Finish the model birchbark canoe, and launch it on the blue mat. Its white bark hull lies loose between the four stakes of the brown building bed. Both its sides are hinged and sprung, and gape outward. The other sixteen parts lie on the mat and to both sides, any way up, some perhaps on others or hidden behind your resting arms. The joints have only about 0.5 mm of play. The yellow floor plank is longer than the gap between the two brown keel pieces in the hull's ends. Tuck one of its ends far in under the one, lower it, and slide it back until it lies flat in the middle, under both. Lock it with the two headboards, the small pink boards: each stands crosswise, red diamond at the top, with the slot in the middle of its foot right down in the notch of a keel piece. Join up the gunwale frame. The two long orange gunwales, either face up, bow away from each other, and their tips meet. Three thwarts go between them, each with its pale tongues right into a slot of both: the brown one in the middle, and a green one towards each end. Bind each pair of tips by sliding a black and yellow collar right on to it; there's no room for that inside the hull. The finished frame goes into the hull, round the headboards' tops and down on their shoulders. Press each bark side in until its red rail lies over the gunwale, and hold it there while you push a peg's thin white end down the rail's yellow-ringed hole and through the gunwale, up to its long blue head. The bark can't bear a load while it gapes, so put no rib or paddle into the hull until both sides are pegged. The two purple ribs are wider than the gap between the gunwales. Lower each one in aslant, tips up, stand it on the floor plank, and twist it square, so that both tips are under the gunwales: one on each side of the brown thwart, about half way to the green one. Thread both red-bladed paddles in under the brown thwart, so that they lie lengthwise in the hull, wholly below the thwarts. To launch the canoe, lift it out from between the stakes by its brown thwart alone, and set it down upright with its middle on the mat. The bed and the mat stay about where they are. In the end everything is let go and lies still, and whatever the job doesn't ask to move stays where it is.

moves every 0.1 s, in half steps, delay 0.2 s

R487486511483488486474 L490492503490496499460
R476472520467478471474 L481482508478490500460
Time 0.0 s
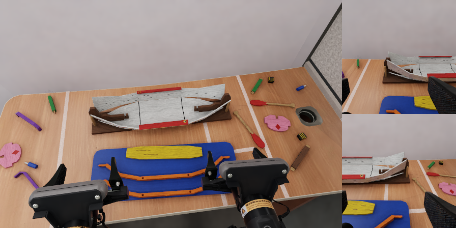C555 R535628314493534594600500507100 L455622306487522597599499513100

R467466531458468460487 L473474513472486499465
R464470539458462454500 L470470517470486499485
R462486540461460452500 L470478521468488499495
R456496540462456454500 L470484523468488497500
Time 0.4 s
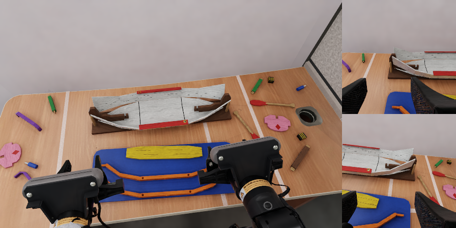C555 R531624317488551585597489520074 L452620307482534592598501519053

R452506539462456458500 L467488525468488497500
R450512539464454458500 L465492527466488497500
R448522537466452460500 L465498529466490495500
R448530535466450462500 L465502531467490493500
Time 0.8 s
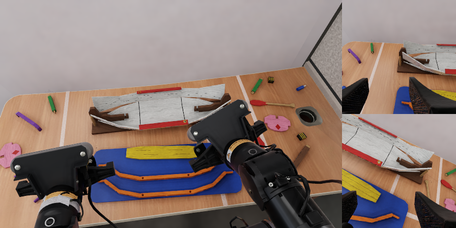C555 R524623324485572568584473547074 L446618310476551583597504526051

R447538529465450464500 L465508531467492491500
R447542527465448466500 L465512533467492491500
R448550521465448468500 L463520530467492489500
R448554517467446471500 L463526528469492489500
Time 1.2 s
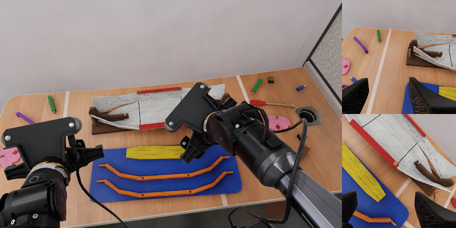C555 R515629330486587547561470573074 L440619314473567569595507530051

R449560507465446472500 L463532526469492487500
R452566501464446474500 L465536525467492487500
R454570493464448476500 L466542519467494485500
R459572488462450476500 L466546515467494485500
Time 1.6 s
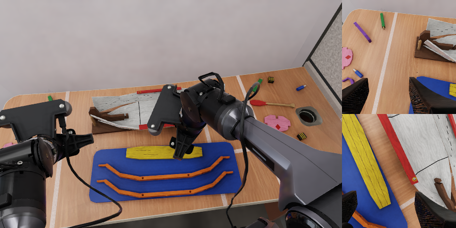C555 R507639332490596525532479592074 L433624319474581553594508533051

R471560485468460481500 L471550509469494485500
R480546484475468485500 L475552506470494483500
R491526487485482492500 L486534503481496488500
R495510493492490497500 L494516501491498493500
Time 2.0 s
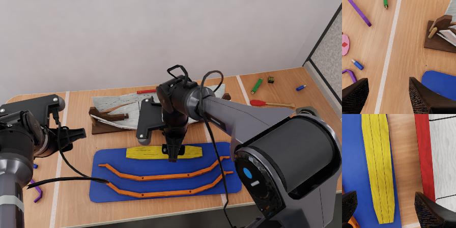C555 R501650331498600506506495600074 L428633321480592535594507535051

R496502498496496500500
L502498504
L502498504
L504498504
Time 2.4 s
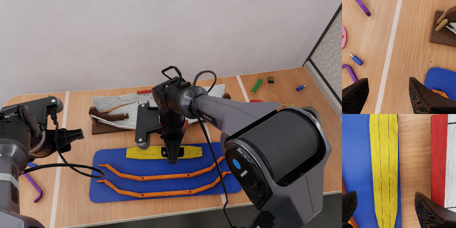C555 R500652330499600502500498600074 L426636320482594528593507535051

L502498504
hold
hold
hold
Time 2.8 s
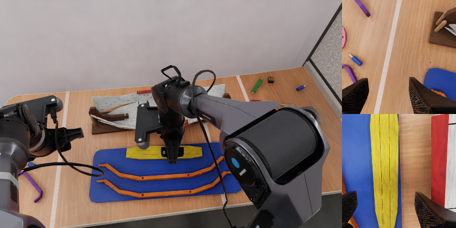C555 R500652330499600501500499600074 L426636321483594529593506536051

hold
R496504500500500500479
R490508499500500500479
R488510499500500500490
